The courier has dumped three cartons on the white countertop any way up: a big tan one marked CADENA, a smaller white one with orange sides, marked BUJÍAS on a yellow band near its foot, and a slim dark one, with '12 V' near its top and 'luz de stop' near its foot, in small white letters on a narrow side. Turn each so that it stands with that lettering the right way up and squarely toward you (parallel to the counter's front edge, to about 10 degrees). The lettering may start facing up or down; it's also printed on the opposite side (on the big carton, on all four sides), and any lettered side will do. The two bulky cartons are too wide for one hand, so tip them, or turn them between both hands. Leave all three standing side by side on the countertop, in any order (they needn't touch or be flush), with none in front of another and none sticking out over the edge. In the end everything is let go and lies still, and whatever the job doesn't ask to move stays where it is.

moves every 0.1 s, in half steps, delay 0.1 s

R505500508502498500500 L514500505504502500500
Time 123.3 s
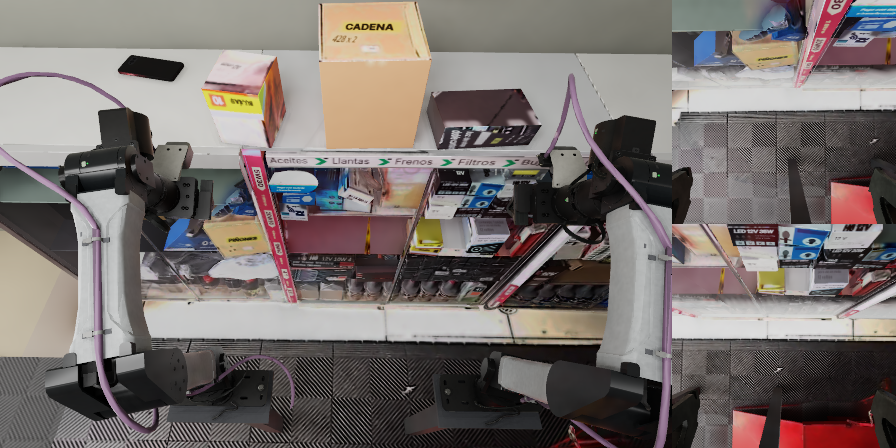C558 R589641348501588548600500497090 L425642349501590544600500498090

R509500515504496500500 L529502512506502500500
R516502529510492501500 L554502520512504499500
R523504542514488501500 L570498526518504499500
R522504546514486503500 L566492527522502498500
R520504551514482503487 L567490533524500498487
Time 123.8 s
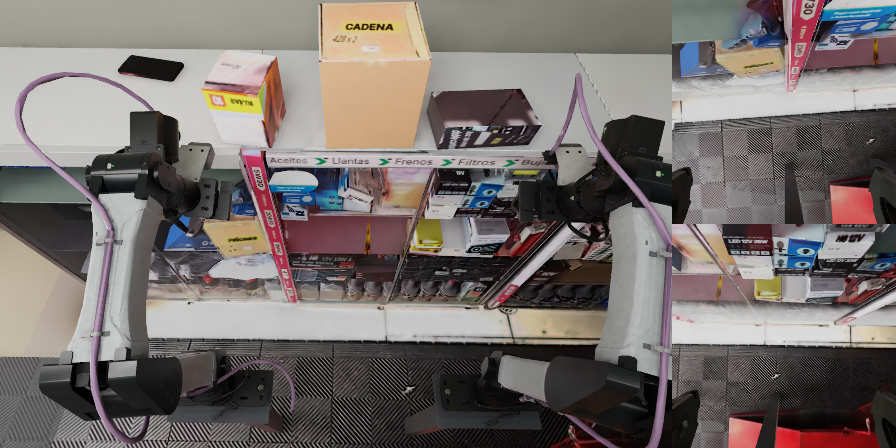C558 R592641351501586551600499499090 L435644352505588547600499491090

R518504553516482503487 L565490537526498498487
R520502555518480503492 L573490540528498498492
R511500541516484503500 L547488532522496498500
R511500541516484503485 L545484534524494496485
R514502545516484505485 L551484536526494496485
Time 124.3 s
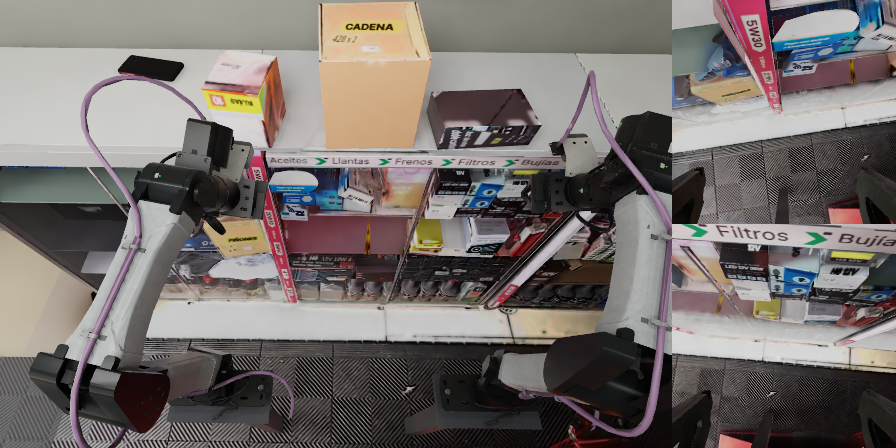C558 R597642358497582557600500506074 L450645357508583556599500485073

R520504551518482505492 L571490538526500496492
R515504541512486505500 L551488530520498496500
R513502541514484505484 L547488538522496496484
R514498543516482505484 L556492542522496496484
R520498551520482504491 L574498544524500496491
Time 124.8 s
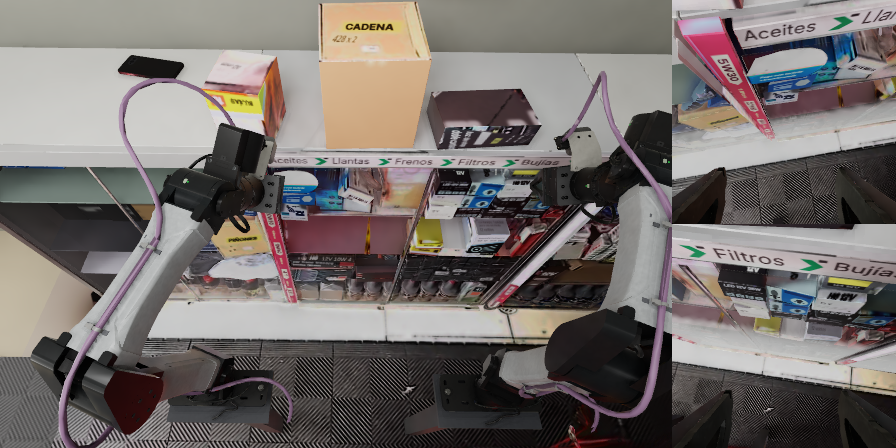C558 R601643365492578562599501512051 L461645361511576564598500482051

R513496541516486503500 L553496536518498497500
R512490543518484503484 L551492538520498494484
R514488545518484505484 L557490540522498494484
R522490552521482506491 L576492544526500494491
R517488543518486505500 L557496534520500494500
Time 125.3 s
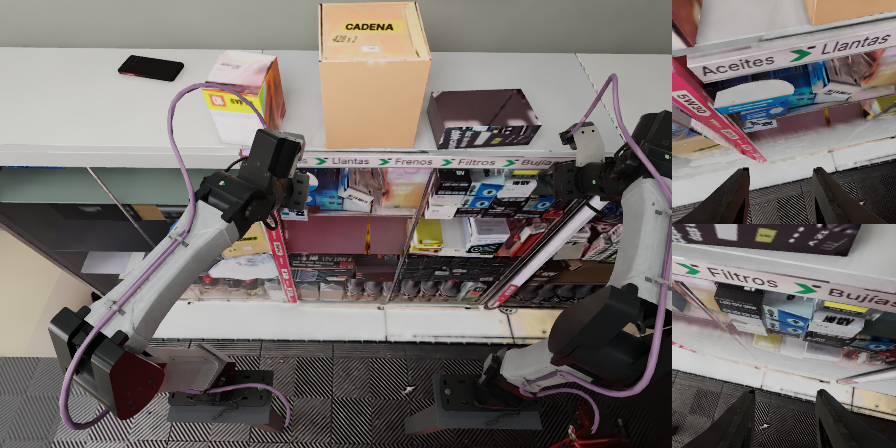C558 R604645372486573566598503518031 L475646367516569571597501478031

R516484543520484504484 L555494538520498494484
R514480543522484502484 L559488539521500492485
R520482553522482504492 L576488544525502492492
R515486541518486505500 L559490533519502492500
R515486541518484505492 L559486535521500492491
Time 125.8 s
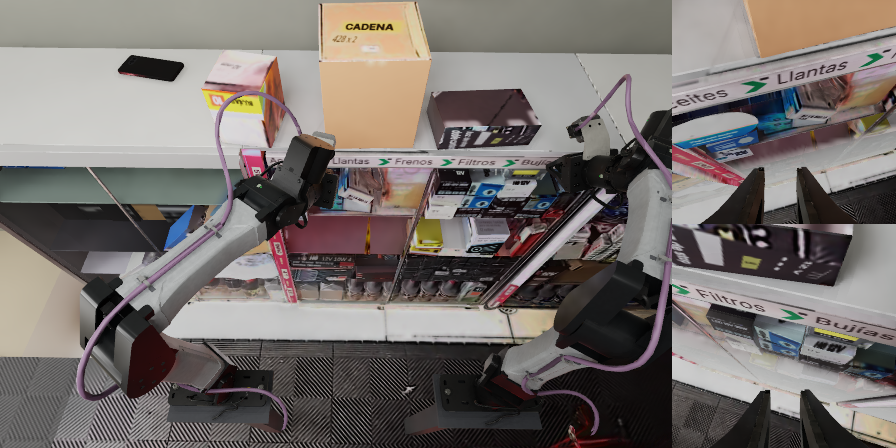C558 R609646380479567571597504525015 L490648372521561576596501472016

R515484541520484504492 L563486537523500490491
R522482550523482506500 L578490544525502490500
R517486539518486505500 L561490533519502492500
R515488539519484507495 L559484535521502492496
R515486539519484507495 L565474537525502490500
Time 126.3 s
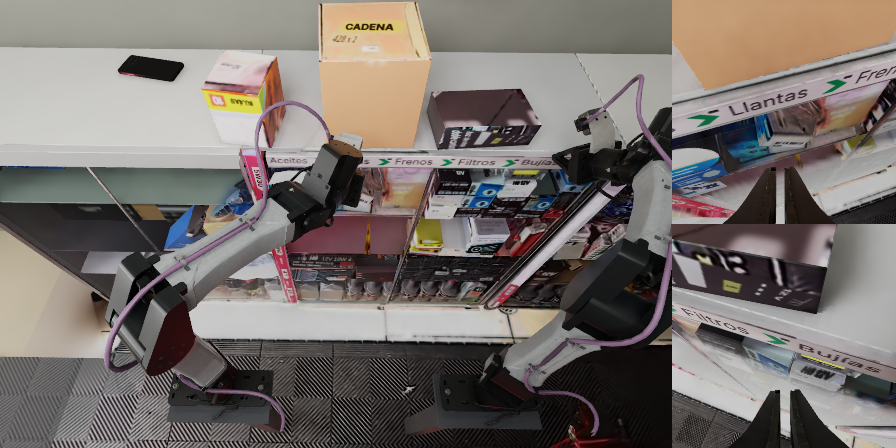C558 R613646386473562574595504531003 L501650377525554580595501470002

R522484548521482506500 L582474544527504490500
R515488537517486507500 L565472535523504490500
R513492535517486507500 L565466537525504490500
R513488535519484509500 L569458539527504488500
R522486546521482508500 L586460545529504488500
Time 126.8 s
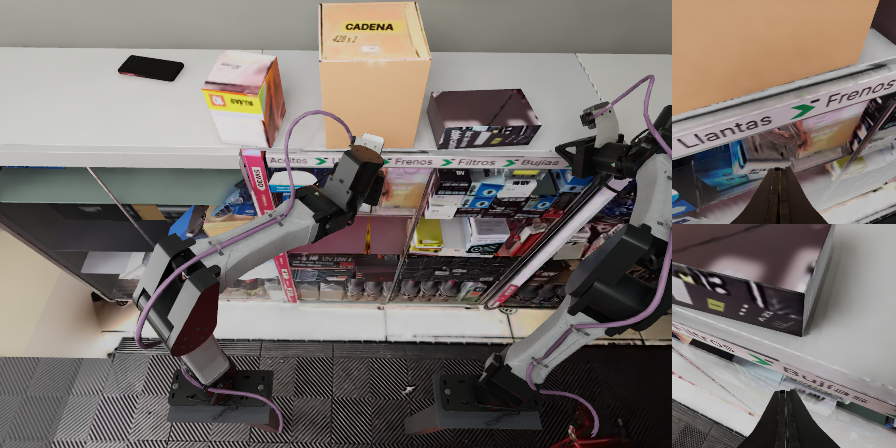C558 R617646393467556576593505537000 L513652382530546583594501466000

R517490535517486507500 L569468533523504490500
R515494533515486509500 L567470531523504490500
R513492533517484509500 L567466535525504488500
R519490543519482511500 L582462542527506486500
R517496531513486509500 L567470531523504488500
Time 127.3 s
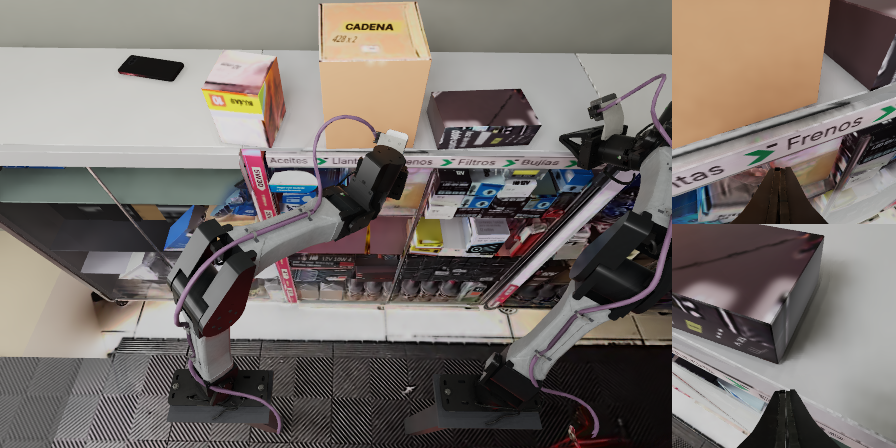C558 R621645401460548578590504544000 L526652388535536586593500462000

R512498525511486511500 L560472525521504490500
R506496520511486511500 L554468524521504490500
R508494519511486511500 L554464528521504488500
R507500515507488511500 L550470524517504491500
R505504512505490512500 L542476519515502493500
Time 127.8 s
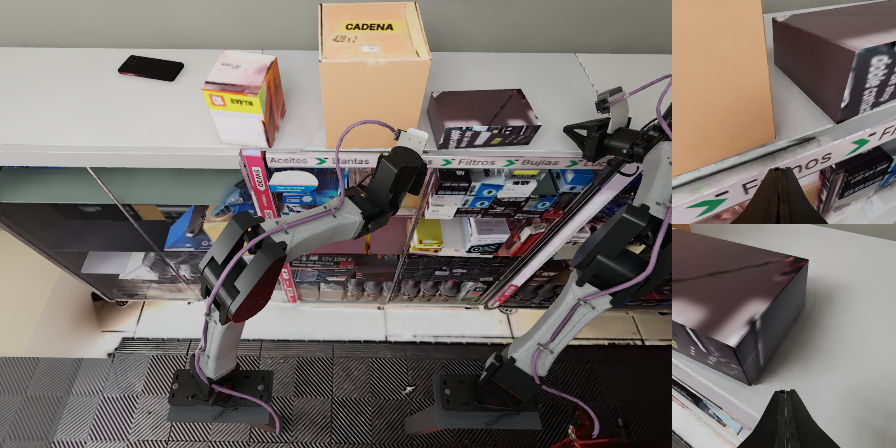C558 R625645407455542579587502549000 L537652392540527588591500459000

R501504508503490510500 L535476513513502493500
R498502506503492510500 L531476512511502493500
R500502506503492510500 L527478512511502493500
R500504504503492510500 L527478512512502495500
R502506506503492510500 L527480512512502495500
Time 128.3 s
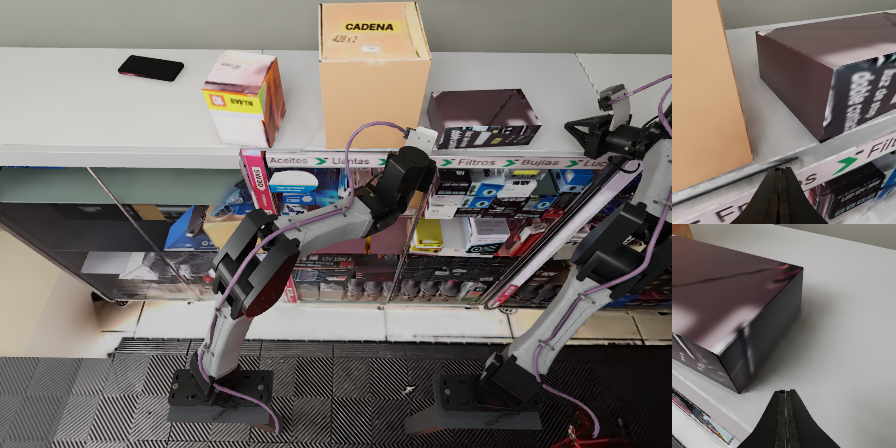C558 R626645409452539578586502551000 L542652394541523588590500457000

R502506504503492510500 L529482510510502495500
R500506502501494510500 L523482508510502495500
R500506498501494508500 L517482507508502495500
R498504498501496508500 L512482505508500495500
R498504498501496508500 L512484505506500496500
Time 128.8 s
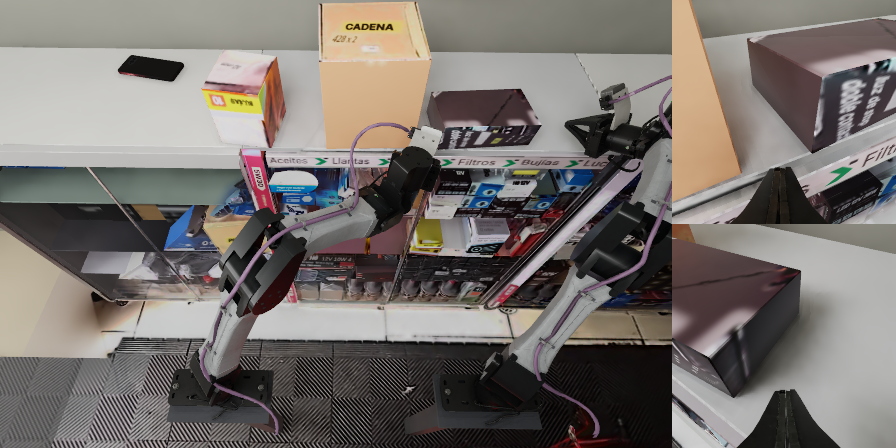C558 R627645410450537578585503553000 L545652395542521588590500457000

R498506498501496508500 L510484505506500498500
R500506498498496506500 L510486505506500498500
R500506498 L508488503
R500504498 L506492502
R496500496 L502496500
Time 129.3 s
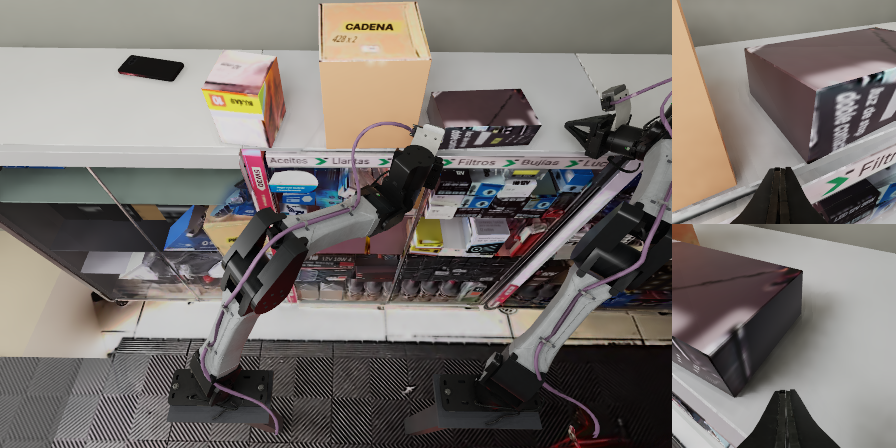C558 R627646410448536577584505554000 L546650396543518588590500456000

R498496498
hold
hold
hold
hold
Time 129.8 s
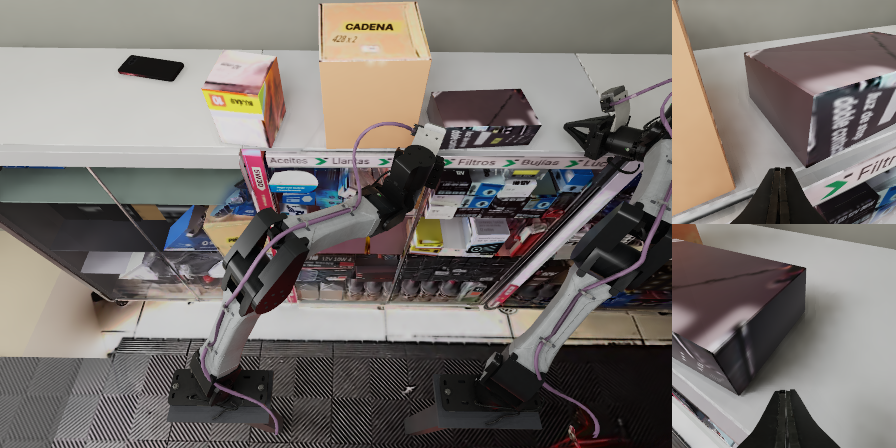C558 R626646410447536577583506555000 L546650396543517589590500457000

hold
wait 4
R494504504 L502504506
R491508507 L505506510
R479514514 L510510521
R471520518 L517512533500502500500
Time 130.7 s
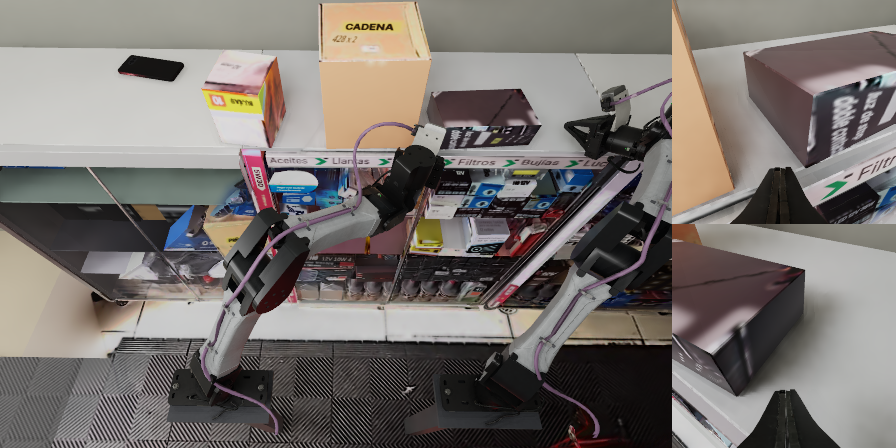C558 R626647410447536577583506555000 L547650396543517589590500457000

R458514523500500498500 L521516540
R452496526504500494500 L520520547498504502500
R452486526505500492500 L516522549496504502500
R454486526505502492500 L516524549496506502500
R453486520505502494500 L525522538496508504500
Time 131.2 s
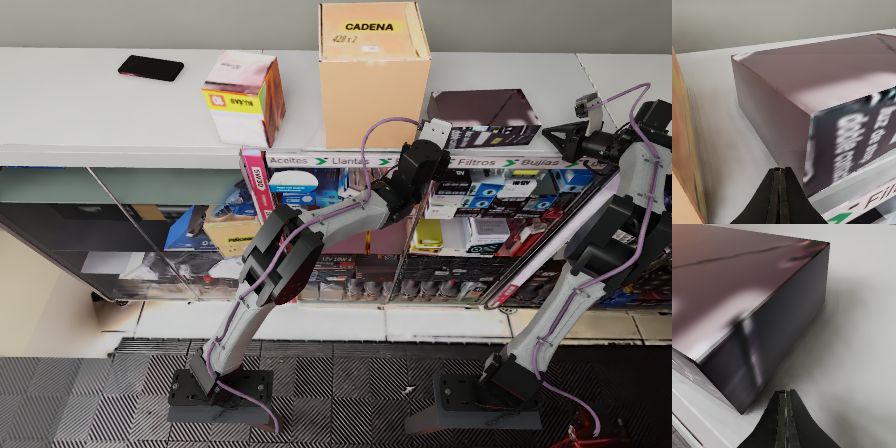C558 R618655415444537574582510557000 L552652404543515589590499457000

R451488516504500496500 L532522525496510504500
R450478508504498500500 L541520507496514504500
R450470502506496502500 L545516490496516502500
R447468494504492504500 L546512478494520502500
R445464488504490504500 L550508468494524500500
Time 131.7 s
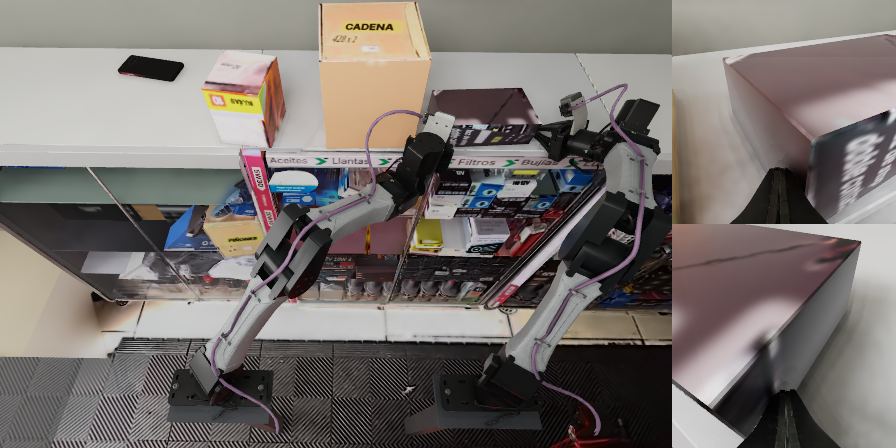C558 R613656417445538574582509556000 L555653409543515589590499456000

R450460476506488502500 L553502456492532499500
R457456461506488498500 L558496443492538497500
R462454449508488495500 L561496431488544497500
R465456443510486495500 L564494421486548497500
R463456445512486495500 L562492417486548497500
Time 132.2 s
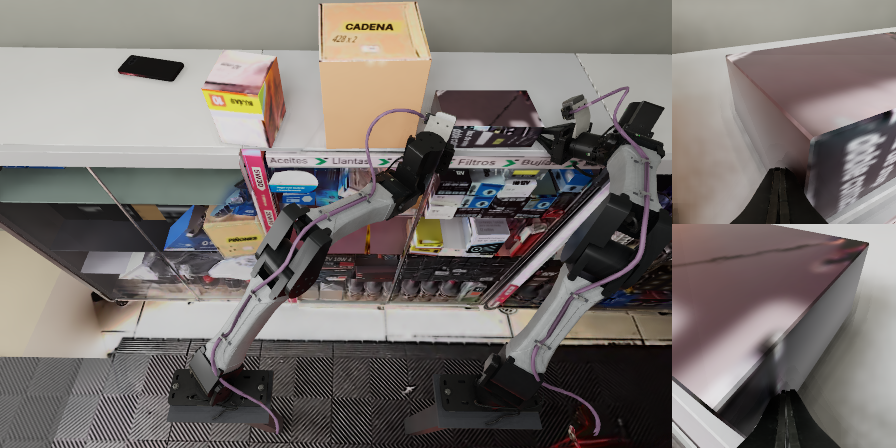C558 R614656413447540575583506555000 L556654408546516587589499453000

R460458453512486497500 L560492419486546495500
R459462461512484497500 L556492421488542495500
R457464465512484499500 L554492423488540495500
R457464467510484501500 L554492423488540497500
R457466467510486501500 L552492426490538497500
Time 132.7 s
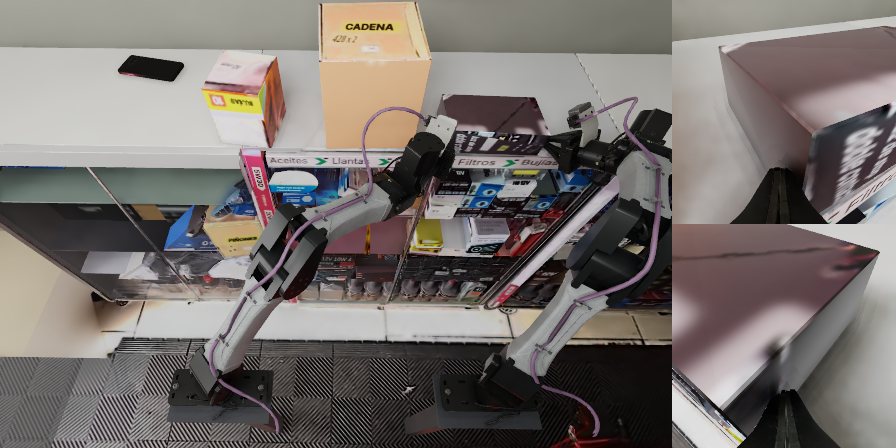C558 R616656407449541576583500556000 L557654405554520582584496446000

R457468469510486503500 L552494426490538497500
R457472469510486503500 L552496426490536497500
R458472477508486505500 L550496428490534495500
R456472481508486505500 L551494432492532497500
R455472486507486507500 L549494434492532497500
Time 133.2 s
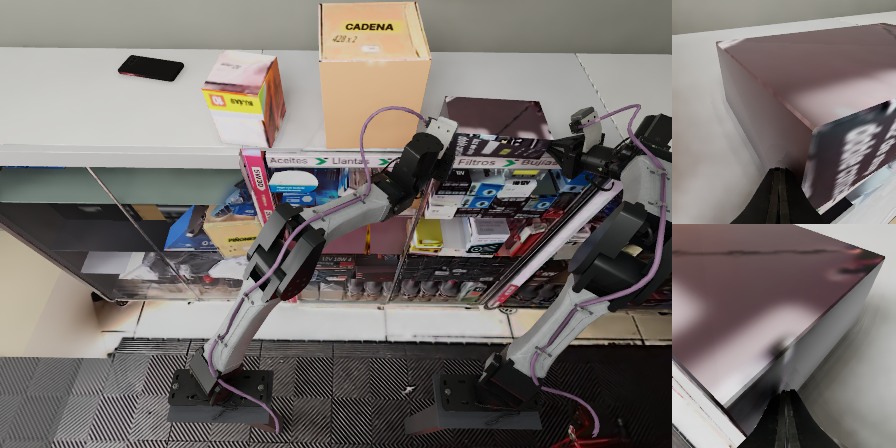C558 R617655404450541576583497556000 L558655403557521580582495443000

R455472486507486507500 L549492436492530497500
R455470486507488509500 L549492436492530497500
R455470486505488510500 L549492436492530497500
R457472487505488510500 L549492438494530496500
R459474493505488510500 L550492444496530496500
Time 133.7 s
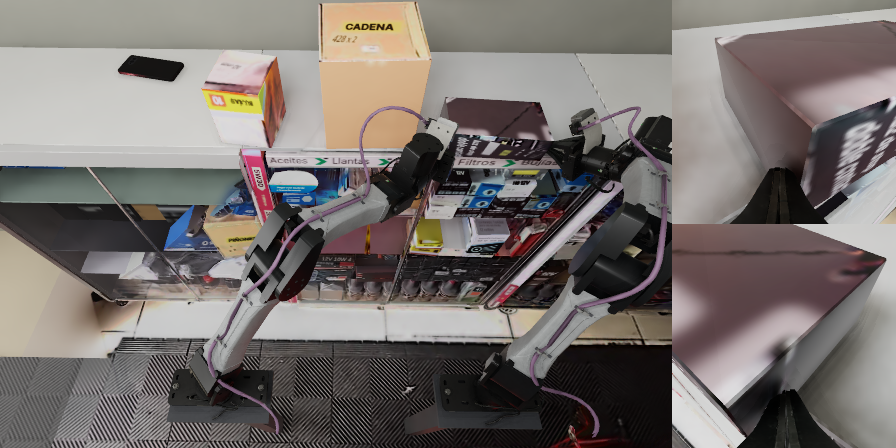C558 R617655403450541576583496556000 L557655401557523579582494442000

R459474495505486510500 L548492448498528494500
R457474495505486510500 L548492450498528494500
R459474495505486510500 L548492450498528494500
R460472497507486507500 L548492450498528494500
R460472497507488507500 L548492452498528494500
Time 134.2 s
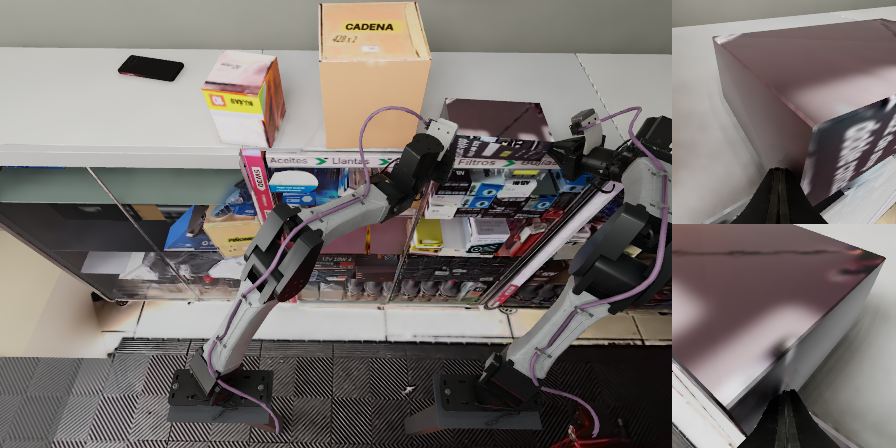C558 R617655403450542576583496556000 L557655401558523578581494442000

R459474495507488509500 L548492448498528494500
R459474491507488509500 L548494444498528494500
R459474487507488509500 L549494436498528494500
R459476483505486510500 L549496432498528494500
R461478483505486510500 L549496434498526494500
R461478485505486510500 L547496440500524494500
R471484488503490508500 L533498457500518496500
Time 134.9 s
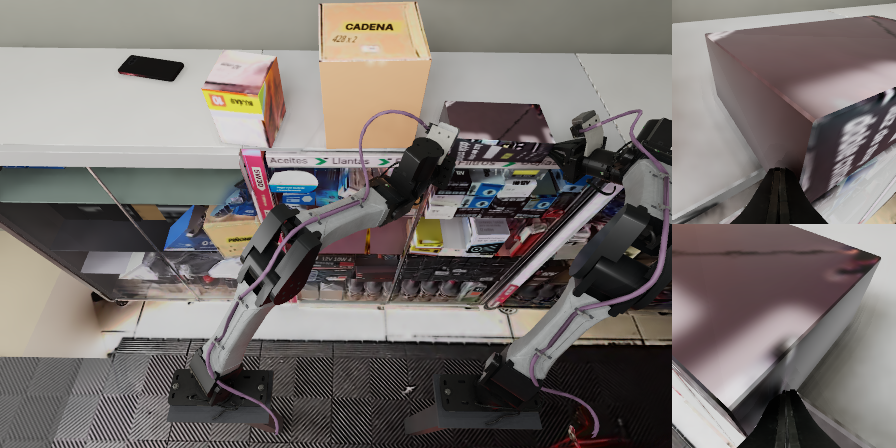C558 R617655401451541576583495556000 L558655397559524577580493441000

R479492492500494506500 L518502474500512498500
R506500496500502500500 L489504487500506500500
R532508497500510494500 L462508497502498500500
R532508497497510492500 L462504499
R547508486499514488500 L450482504506494498500
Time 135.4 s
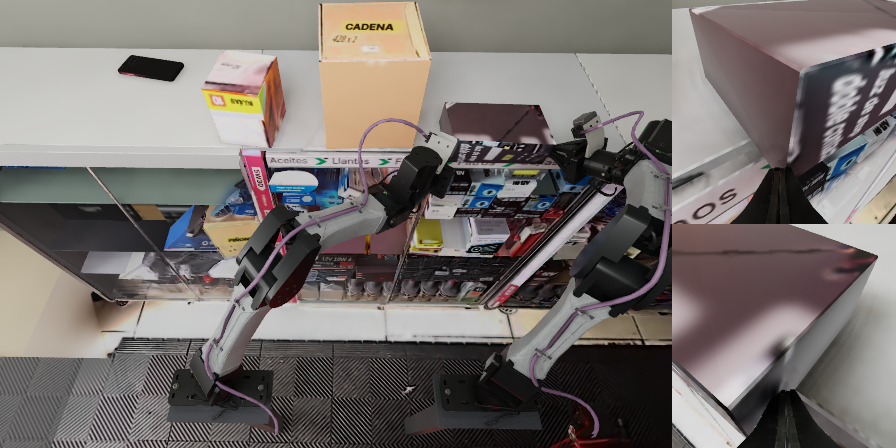C558 R617655401451541576583495556000 L557660393561527575578493438000

R558510475499518484500 L436456505509488493500
R558508449497520490500 L425440494511488491500
R553502430498522494500 L423428486511488491500
R537498431495524506514 L412422507511488491500
R523496440495526516506 L402424528509488493500
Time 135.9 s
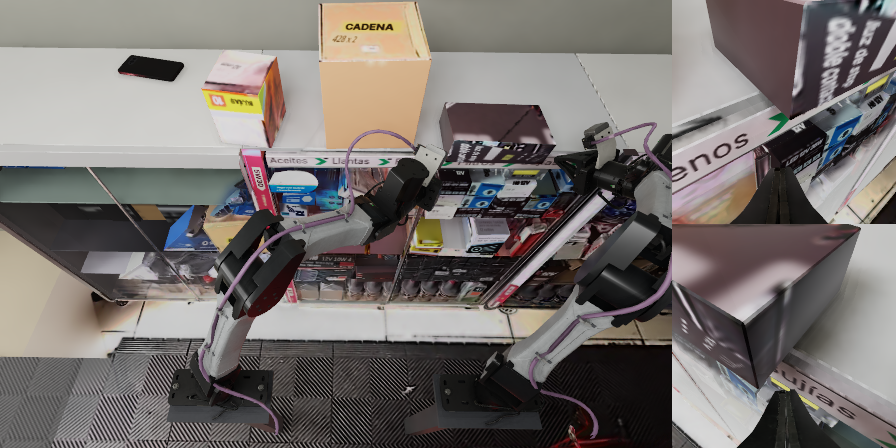C558 R622656393455543579586496551002 L550660386561529573578494438000

R517496466497522514500 L419440539509488493500
R516500477496524520500 L408450550506488498500
R517498483496528524507 L402460550504488500500
R519500484496528522507 L411466541502490502500
R519496486496530526516 L403458538502490502500
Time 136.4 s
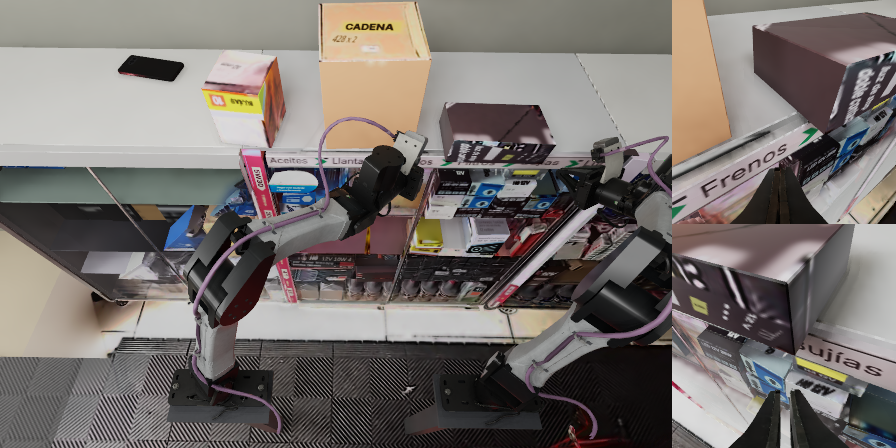C558 R619656384457539581590511542007 L538651388561526575579492439000

R519490488498532528513 L398456532502490504500
R519494490498528524507 L408466528502490504500
R517492493498530526514 L400464526500490504500
R518490495500532528514 L397466522500492506500
R518494497500530524507 L407476520498492506500
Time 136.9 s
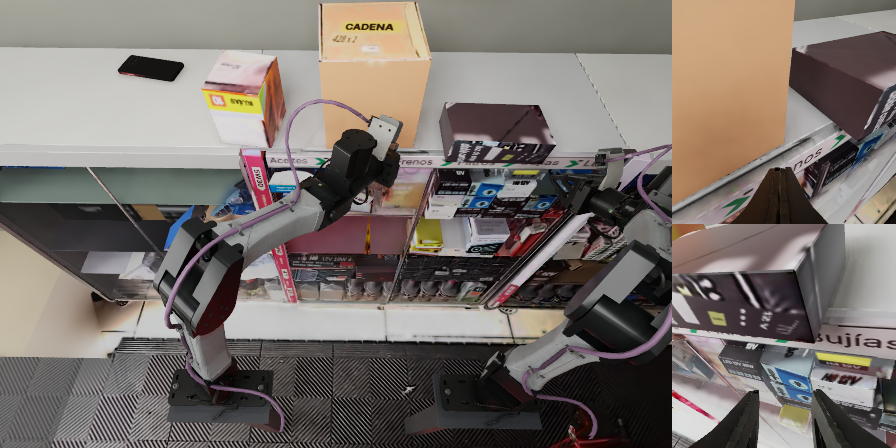C558 R616656380460534585590530531031 L525644390560525576579492440000

R516490499500532526513 L403470518500490506500
R514486503502532530513 L401470514498490506500
R516490503502530524508 L413478513498492506500
R513488507502532526514 L405472512498490506500
R513484511502536528513 L400472510498492506500
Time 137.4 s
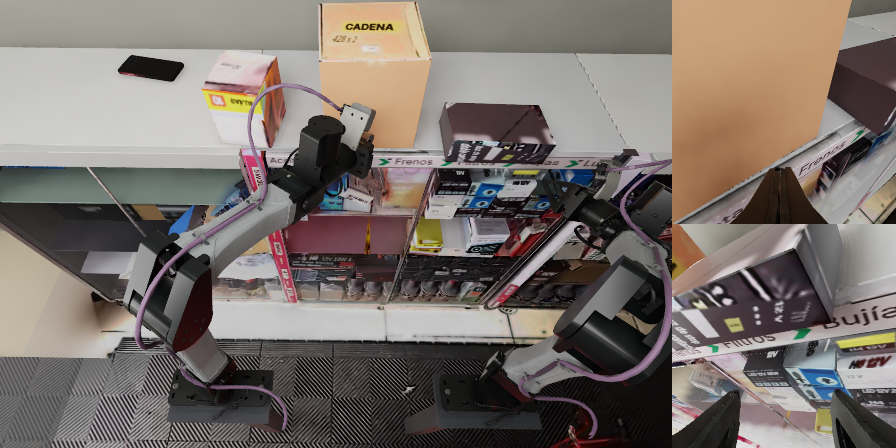C558 R612657377463527589584550520050 L512637390559527576580492441000

R517488511502532522507 L415482511498492506500
R517484513502536526514 L409476511498492506500
R517482517504538530514 L408476507498492506500
R505486516505542538517 L400472510496492506500
R505482518505544542511 L395460511498492506500
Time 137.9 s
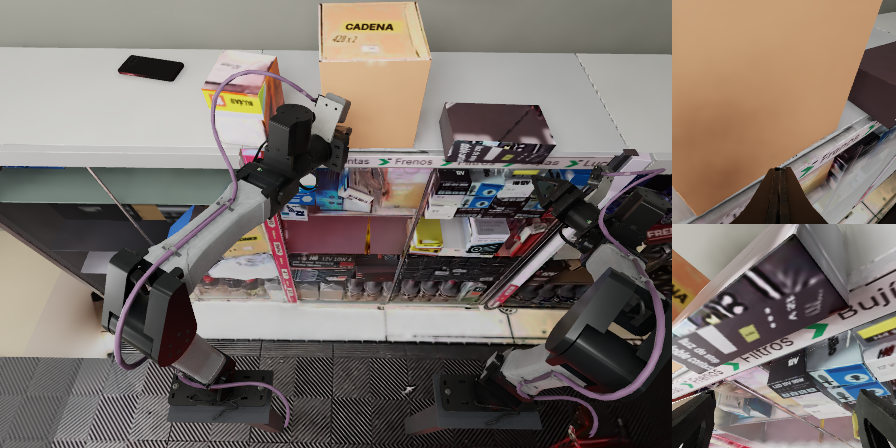C558 R607657377467522592573568510076 L500633389558529576580492441000

R508476521508546544511 L403456514500494506500
R512470523510548543506 L411448519502496504500
R512470525512548545500 L420444525504496504500
R512470527514548545500 L426446530
R514470529514548547500 L435450539502498504500
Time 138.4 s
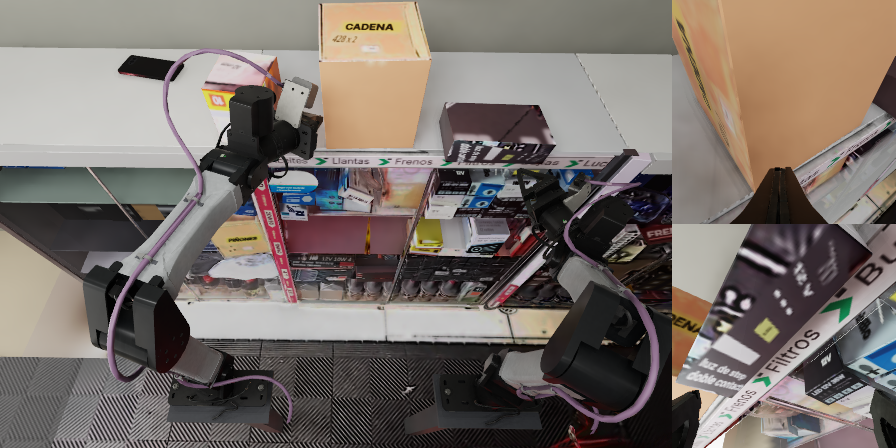C558 R598658379474517595551586498089 L486626391557531576581492442000

R516468529516548547500 L442460553500500504500
R517464531516550549500 L454476572498500506500
R518464529518548547500 L462492579496500506500
R530466524517544537500 L469500563496500506500
R540470519515540531500 L470500557
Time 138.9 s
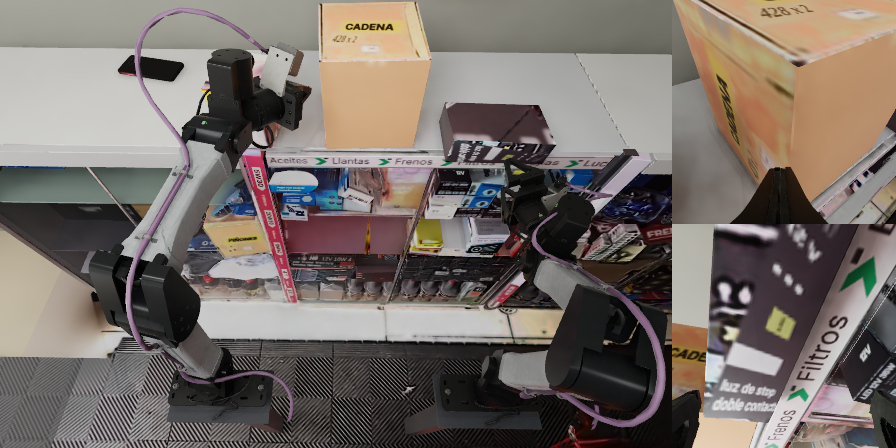C558 R589657384484510598521598493089 L482617402560530574579493439000

R541476517514538525500 L470496553500498504500
R535482517512534523500 L470490555
R531486516512530519500 L468496553500494504500
R535488513509530517500 L468500549500494504500
R537488511511528511500 L467502541500494504500
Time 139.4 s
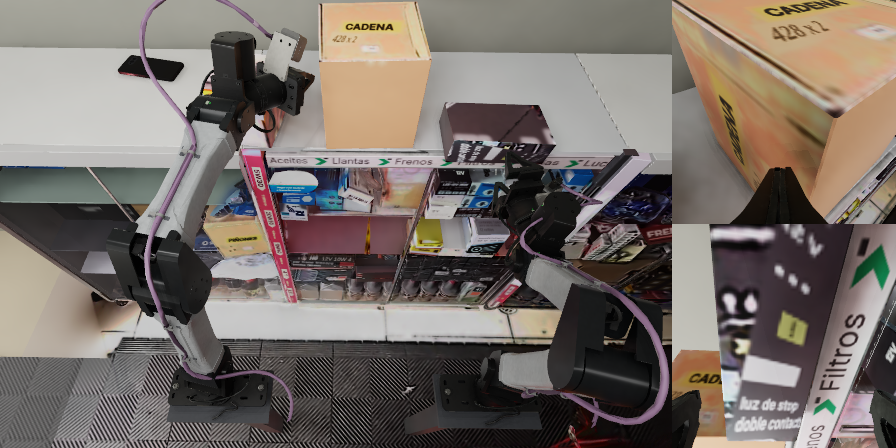C558 R588655386492507599507600493089 L483615408563530572576493436000

R537488509511526509500 L465504537500492502500
R537488509511524509500 L463504537500492502500
R535488509509524509500 L463502541500492502500
R531488510509524509500 L463500543500492502500
R531488510511524507500 L463502541500492504500
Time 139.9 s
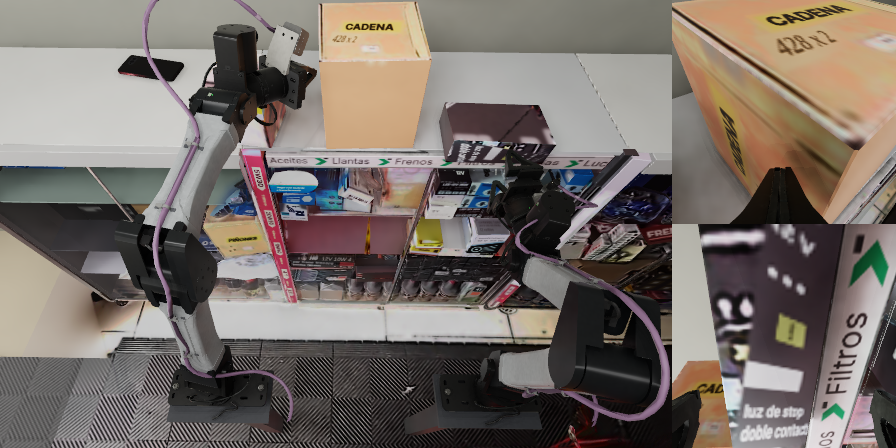C558 R588655387494507600502600493089 L484614411564529571575493435000

R535488507510522505500 L463506533500490504500
R539488507510522503500 L462508527500490504500
R539486505510520501500 L460508525500490504500
R539486505510520501500 L460508525500490504500
R537488505508520501500 L460508525500490504500
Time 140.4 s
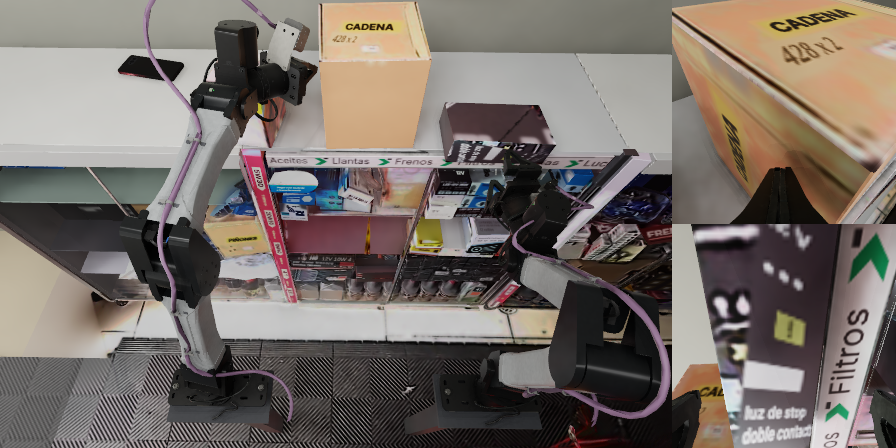C558 R587655388496506600499600494089 L484614412564529571575493435000

R532488503508518501500 L466506523500490502500
R526486502508514499500 L479504516500494502500
R518488501506510500500 L493502507
R512494499504506500500 L496498504
R506498500
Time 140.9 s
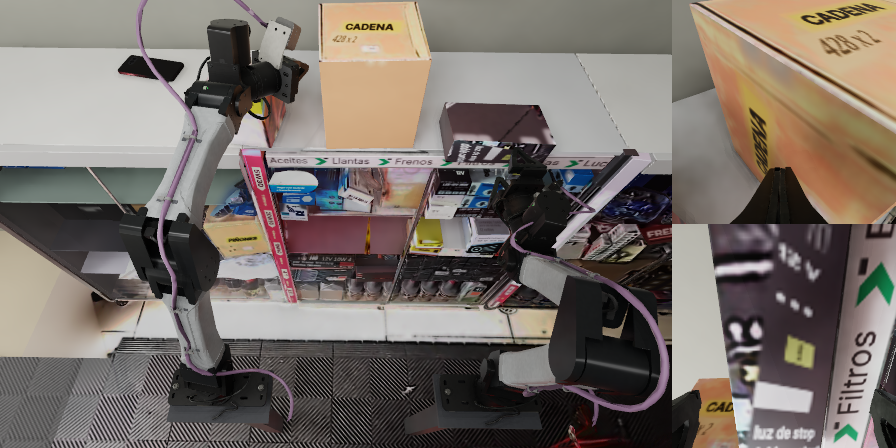C558 R591654388503502600498600498089 L479615415561530573577494437000

hold
R500504500
R498506500
R498506500
R498504500
R498504498
R498502498
R496504498
R496502498
R498502498
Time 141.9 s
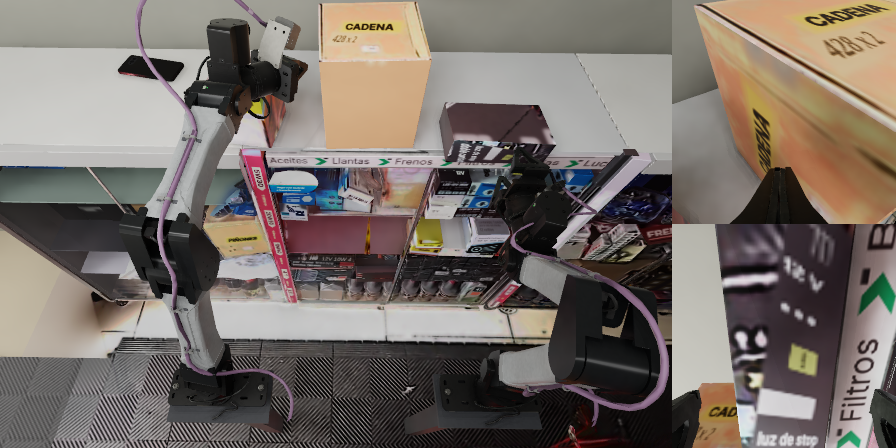C558 R592654388504502600498600498089 L479615415561530573578495438000

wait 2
R498500506
R499500512
R499500514
R500498520
R500490524
R500484528
R500480528
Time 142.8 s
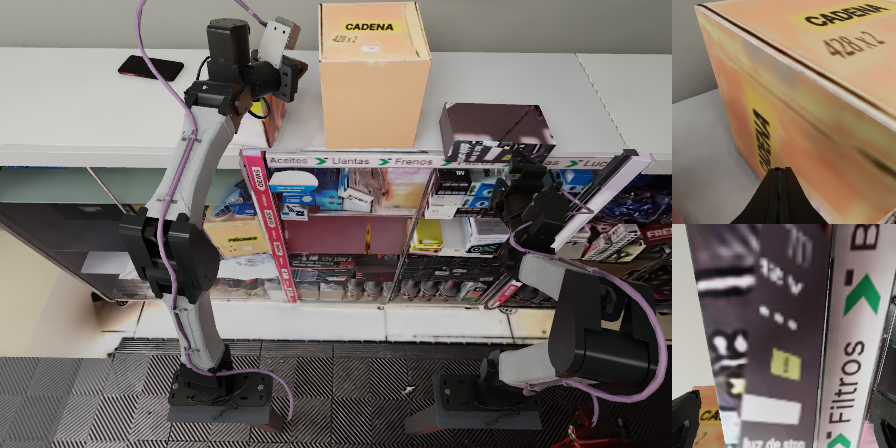C558 R592656390504504600498600496089 L479615415561530573578495438000

R498482528
R498482528504498498500
R498484524
R498484526
R498484526
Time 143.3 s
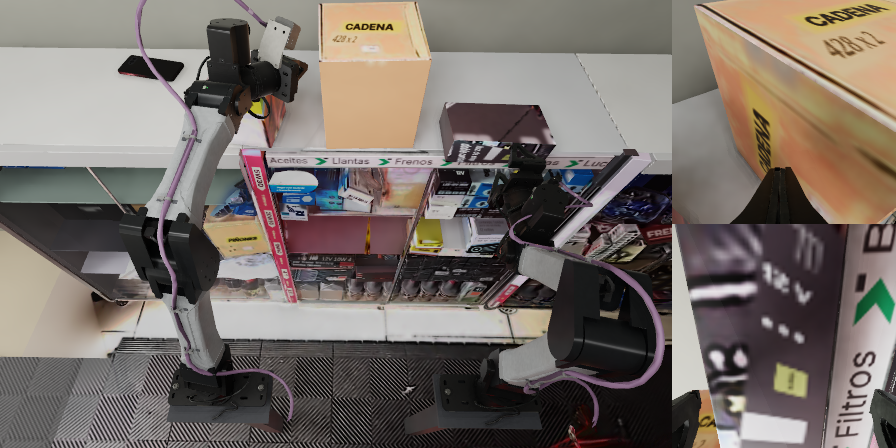C558 R592656393504504600498600496089 L479615415561530573578495438000

R498484528
R496484528
R496486528
R496486530
R498486526
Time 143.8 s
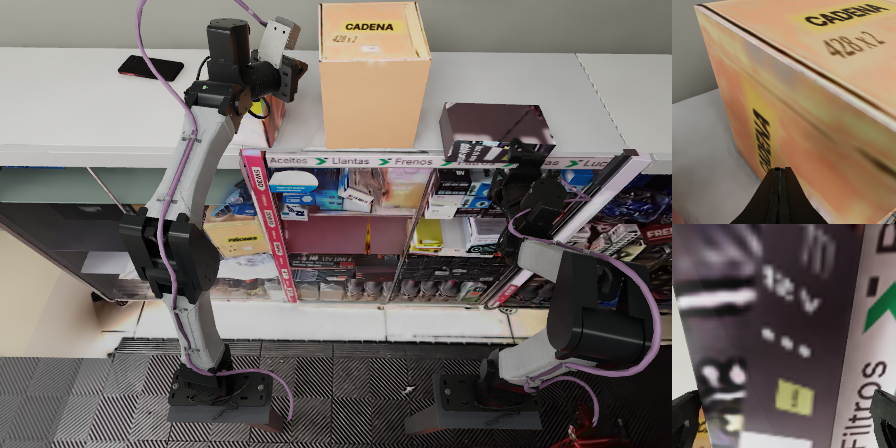C558 R593655397503504600498600497089 L479615415561530573578495438000

R498488526
R498488526
R498488524
R498486520
R499486514
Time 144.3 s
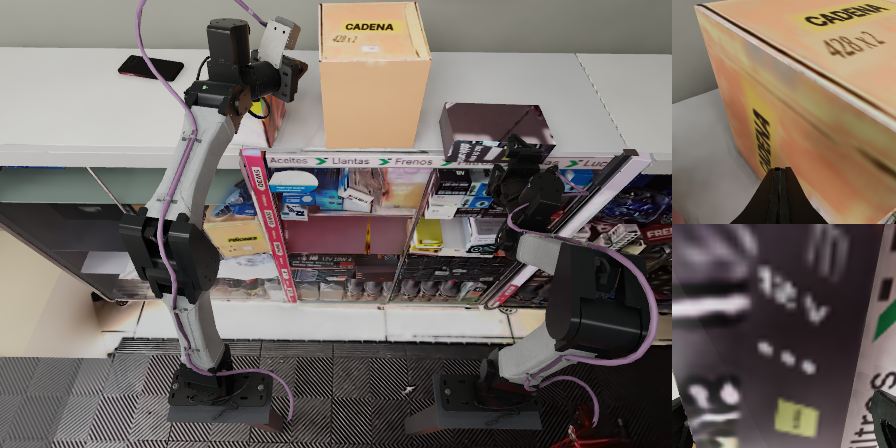C558 R592655399503504600498600497089 L479615415561530573578495438000

R499488512
R499488512
R499488512
R501490510
R500496506
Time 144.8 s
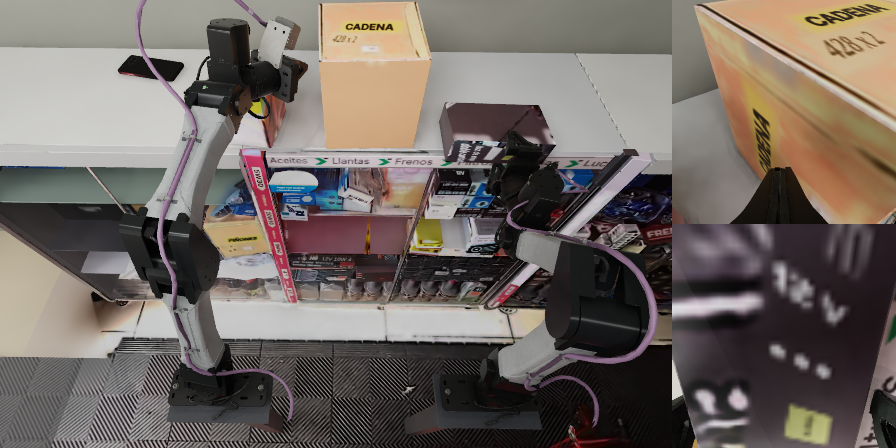C558 R592654401503502600498600498089 L479615415561530573578495438000

hold
hold
hold
hold
hold
R500498500500498500460
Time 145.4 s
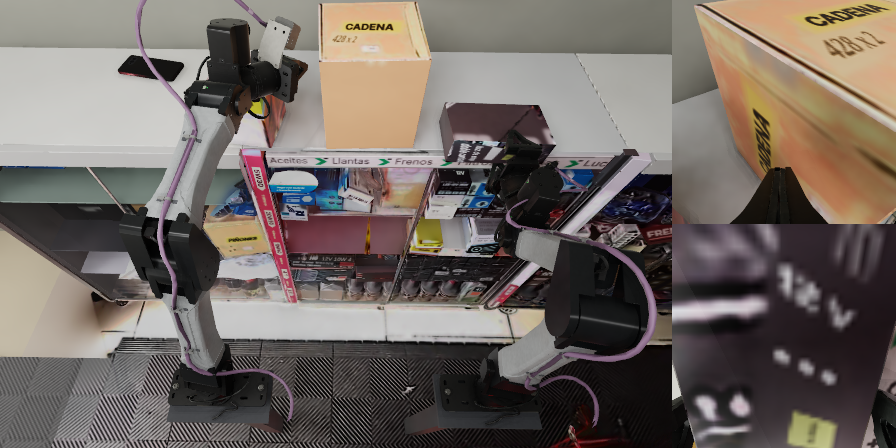C558 R592654401503503600499600498089 L479615415561530573578495438000

R500498500500498500460
R500498500500498500460
R500502498500498500460
R500502500500498500460
R500502500498498500460
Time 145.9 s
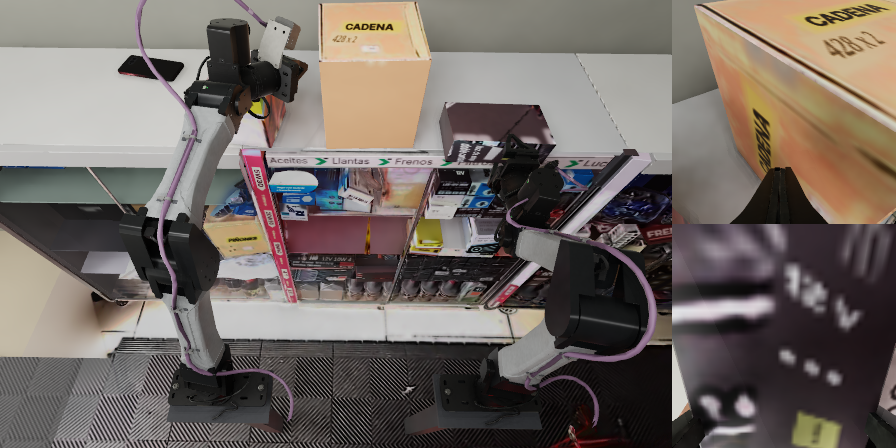C558 R592654401504502600499600498061 L479615415561530573578495438000

hold
hold
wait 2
R498492498
R498484498
R498464500500500496490
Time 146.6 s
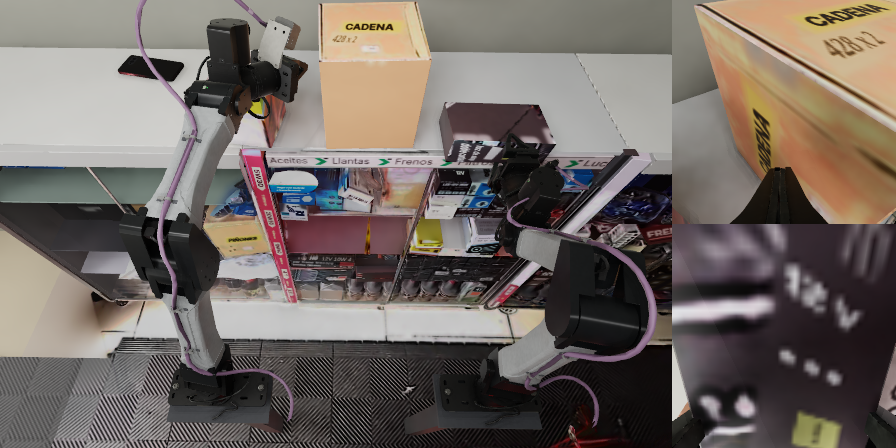C558 R592653402503503600499600497061 L479615415561530573578495438000

R498446500501500490490
R502430502502500476490
R504414504505498463490
R507404507508498451490
R511400509511498443490
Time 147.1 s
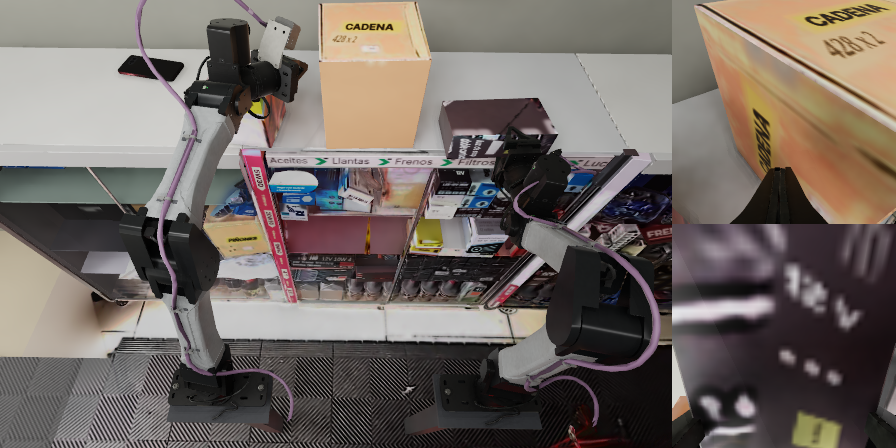C558 R592649404500509600510599491061 L479615415561530573578495438000

R517400513513500439490
R523400516515502437490
R530402522515506437490
R534406525517506436490
R535412533517506436490
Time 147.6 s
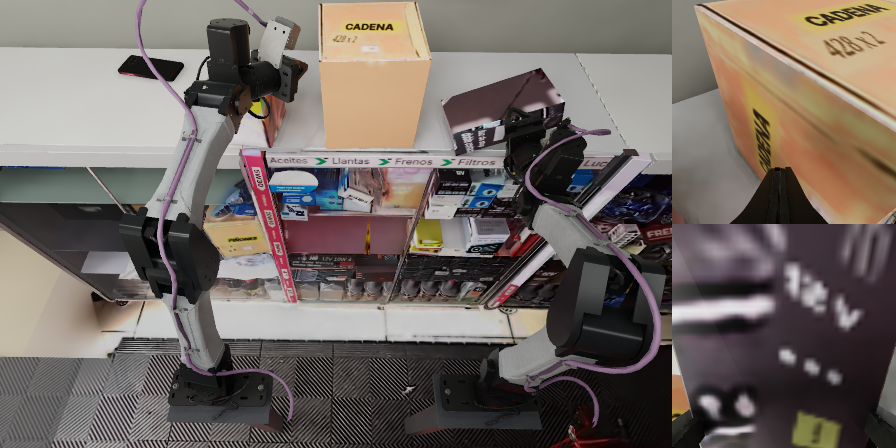C558 R593640408498510599539592491061 L479615415561530573578495438000

R535414535517504436490
R535420537517506434490
R537422535517506434490
R537428535517506436490
R537432535515506437490
